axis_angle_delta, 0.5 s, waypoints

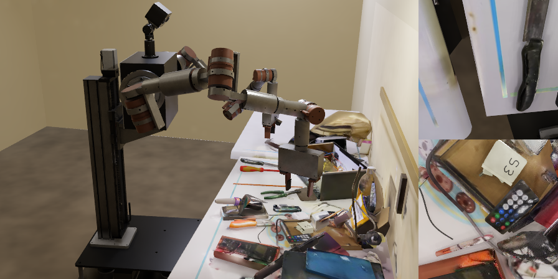R 682 -475 178, 2 0 -100, 86 -52 2, 72. L 594 194 142, -1 -1 -100, -29 -96 1, 72. Base. Camera 533 -1905 869, -10 93 -34, 99 11 0

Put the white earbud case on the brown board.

right position: 2.2 6.3 -4.7; rotation: -0.05 0.01 1.00 32.0; gripper: 7.2
left position: 0.0 -0.1 0.0; rotation: 0.11 -0.84 0.54 0.8; gripper: 7.2
base: 0.0 0.0 0.1
